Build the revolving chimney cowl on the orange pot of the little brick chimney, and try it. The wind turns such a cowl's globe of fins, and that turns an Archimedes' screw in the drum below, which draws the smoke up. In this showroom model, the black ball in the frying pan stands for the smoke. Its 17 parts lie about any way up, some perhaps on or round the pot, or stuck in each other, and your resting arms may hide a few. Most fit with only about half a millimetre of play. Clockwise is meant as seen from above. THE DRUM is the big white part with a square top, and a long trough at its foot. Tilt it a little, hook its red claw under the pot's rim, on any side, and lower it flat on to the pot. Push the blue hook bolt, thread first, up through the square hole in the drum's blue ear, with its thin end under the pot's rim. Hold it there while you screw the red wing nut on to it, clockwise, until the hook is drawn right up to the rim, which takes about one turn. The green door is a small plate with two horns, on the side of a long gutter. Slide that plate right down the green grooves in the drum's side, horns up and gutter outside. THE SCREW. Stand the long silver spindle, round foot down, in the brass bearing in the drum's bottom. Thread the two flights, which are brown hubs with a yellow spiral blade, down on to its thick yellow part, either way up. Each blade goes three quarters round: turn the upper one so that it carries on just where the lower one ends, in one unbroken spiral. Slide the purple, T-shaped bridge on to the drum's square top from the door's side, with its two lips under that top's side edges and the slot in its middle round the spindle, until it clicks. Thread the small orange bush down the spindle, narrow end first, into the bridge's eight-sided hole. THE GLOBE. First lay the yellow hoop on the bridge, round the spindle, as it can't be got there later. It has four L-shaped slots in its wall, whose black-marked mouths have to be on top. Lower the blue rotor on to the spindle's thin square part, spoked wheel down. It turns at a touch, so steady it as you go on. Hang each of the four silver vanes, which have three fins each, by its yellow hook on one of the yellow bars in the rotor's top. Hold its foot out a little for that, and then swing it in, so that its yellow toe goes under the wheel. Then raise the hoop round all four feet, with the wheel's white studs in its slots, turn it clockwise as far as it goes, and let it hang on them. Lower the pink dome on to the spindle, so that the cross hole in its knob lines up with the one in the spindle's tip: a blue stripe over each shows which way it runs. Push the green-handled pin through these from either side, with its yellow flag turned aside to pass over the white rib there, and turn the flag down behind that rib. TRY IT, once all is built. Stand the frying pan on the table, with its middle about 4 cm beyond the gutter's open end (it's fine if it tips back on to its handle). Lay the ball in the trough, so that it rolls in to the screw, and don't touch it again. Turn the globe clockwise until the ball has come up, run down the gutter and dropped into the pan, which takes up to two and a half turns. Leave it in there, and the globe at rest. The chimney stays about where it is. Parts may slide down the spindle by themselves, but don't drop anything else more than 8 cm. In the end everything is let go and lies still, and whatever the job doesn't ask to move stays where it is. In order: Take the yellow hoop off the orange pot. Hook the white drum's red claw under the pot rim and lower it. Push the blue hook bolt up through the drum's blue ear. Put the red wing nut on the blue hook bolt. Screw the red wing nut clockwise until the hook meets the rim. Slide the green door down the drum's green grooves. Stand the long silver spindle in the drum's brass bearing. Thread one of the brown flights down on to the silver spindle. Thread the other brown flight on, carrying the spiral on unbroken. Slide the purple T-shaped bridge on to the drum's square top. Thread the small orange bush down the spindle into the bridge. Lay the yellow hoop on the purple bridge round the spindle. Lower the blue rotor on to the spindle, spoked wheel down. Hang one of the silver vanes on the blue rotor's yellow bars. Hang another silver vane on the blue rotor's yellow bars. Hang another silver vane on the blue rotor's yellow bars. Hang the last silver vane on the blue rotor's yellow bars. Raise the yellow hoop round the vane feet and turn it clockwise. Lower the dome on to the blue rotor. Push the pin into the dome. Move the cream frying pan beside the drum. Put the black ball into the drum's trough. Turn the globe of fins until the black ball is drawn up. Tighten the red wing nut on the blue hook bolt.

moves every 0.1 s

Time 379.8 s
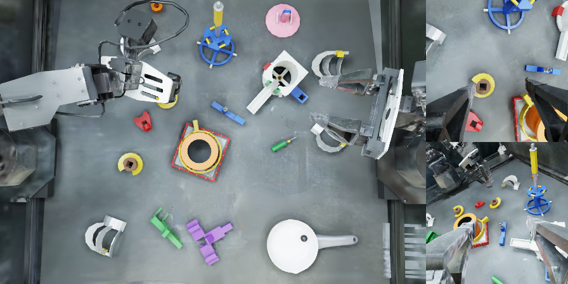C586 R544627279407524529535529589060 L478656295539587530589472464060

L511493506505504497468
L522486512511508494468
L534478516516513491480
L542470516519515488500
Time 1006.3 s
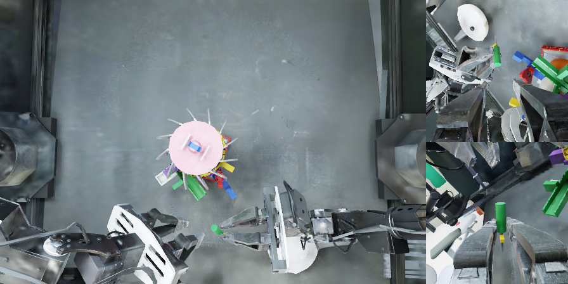C586 R504643220400505493497553585011 L495629225561579495431557545029

R496496499 L498502498
R496496499 L498502498
R496496499 L498502498
R497496498 L498502498
R496496499 L498502498
R496496499 L498502498
R496496499 L498502498
R496495499 L498502498
R496496499 L498502498
R496496499 L498502498
R496496499 L498502498
R496496498 L498502498
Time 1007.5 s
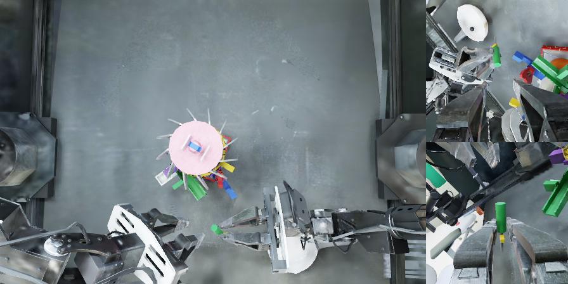C586 R504643220400505493497553585011 L495629224561579495431556546029

R496495498 L498502499
R497496499 L498502499
R498498499 L498502498
R497497499 L498502499
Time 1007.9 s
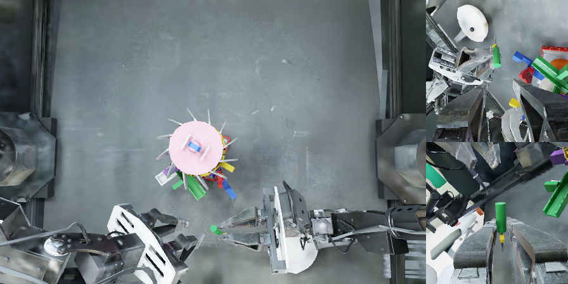C586 R504643220400505493497553585011 L495629224561579495431556546029

R497497499 L499501499
R497497500 L499501498
R498497499 L498501499
R498496499 L499501498
R498497499 L498501499
R498497499 L498502499
R497497500
R497496499 L503503499499499500500
R498498500 L508506500
R498497499 L510508500
R498497499 L511507500
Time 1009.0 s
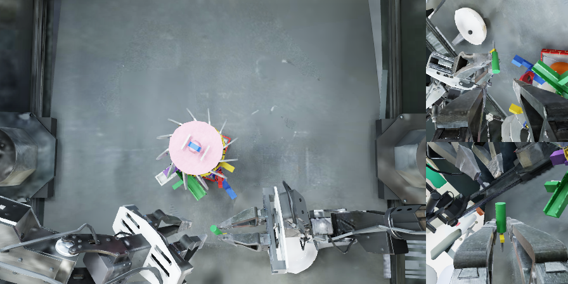C586 R503643219400505493497553585011 L496632223560580495431555546029

R498498499 L512506500
R497497500 L514505501498498498500
R498497500 L514506502498498498500
R498499500 L513506502498498498500
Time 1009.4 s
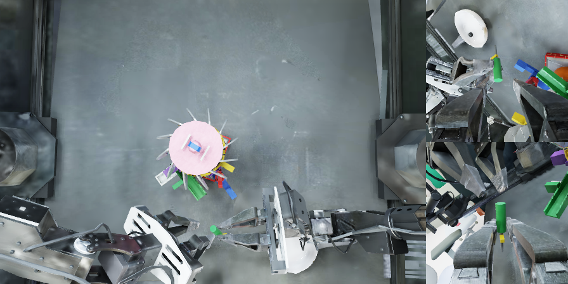C586 R503643219400504493497553585011 L499636222560580494431556546029

R498498500 L511505503
R498498500 L508501503
R499499499 L508500503
R499498499 L507501503
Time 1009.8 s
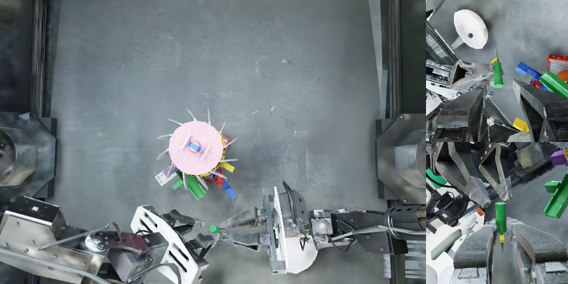C586 R503643219400504493497553585011 L501639222560579494431556546029

R498499500 L509501503
R499498499 L509502503
L509500503
R498498500 L507498503
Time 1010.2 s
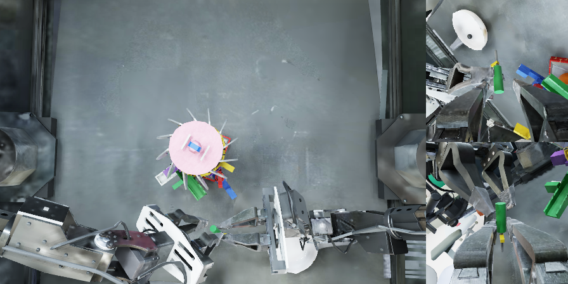C586 R503643219400504493497553585011 L503641222560580494431556546029

R499498500 L505496503
R498498500 L504496504499498499471
R498499500 L503495503499498499471
R499498500 L503496503499498499484
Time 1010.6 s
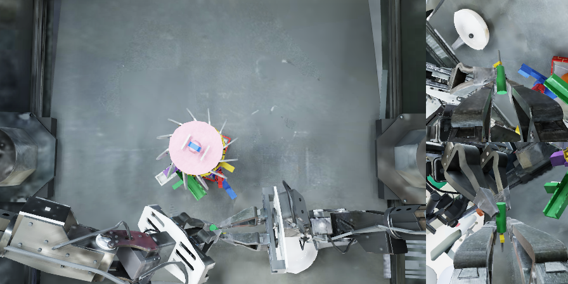C586 R503643220400504494497553585011 L503640222561579494432556546011

R499498498 L502497503499498500490
R499498499 L502497504499498500490
R499498498 L502495503499498499490
R499498499 L502497503
R498498499 L502497503
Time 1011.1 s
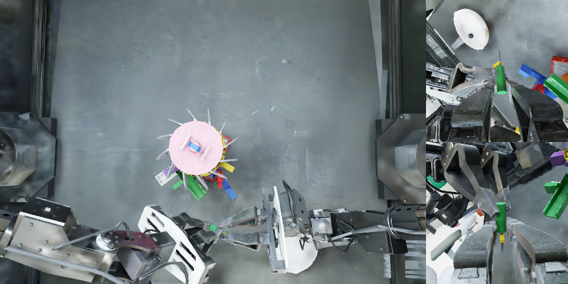C586 R503643220400504494497553585011 L503640222561579494432556546011

R499498499 L502497503
R499498499 L502497504
R499498498 L501498504
R499498498 L502496504
R499498498 L502496503
L502497504
R499498498 L502497503
R499498499 L502496503
R499498498 L502497504
R499498498 L502496504
R499498498 L502496503
R499498498 L502497503
R499498498 L502497503
L502497503
R499499498 L502496503
L502495503
R499498499 L502497504
L502497503
L503496504
L502497504
L502497504
L502497504
L502497504
R500499499500500500514 L502497503
R500498500500500501510 L502497504
